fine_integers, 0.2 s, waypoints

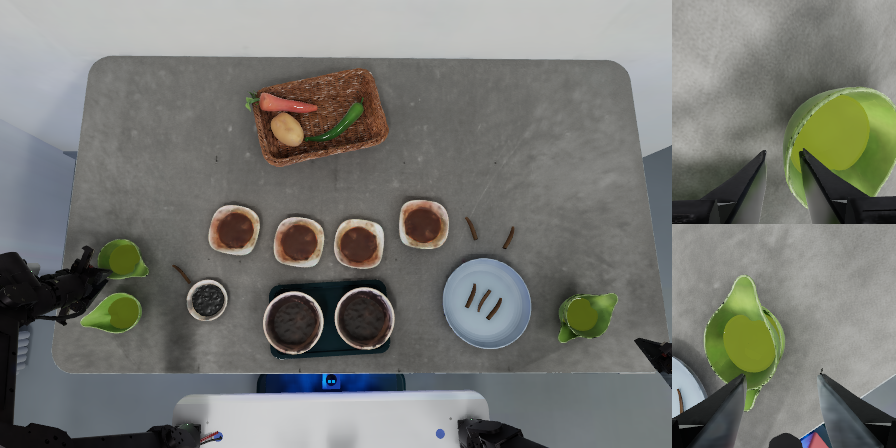R 183 -599 137, 41 8 -91, -64 -68 -35, 44. L 337 483 41, 28 -17 -94, 82 -47 33, 21. Camera 303 -6 853, 18 -1 -98, -1 -100 1
18300,-59852,13747,-26324,11071,-5216,4382,33672,48266,4064,24572,14179,2347,2121

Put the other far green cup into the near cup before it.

18301,-59852,13747,-26328,11083,-5219,4506,33684,48185,4026,24452,14253,2304,0
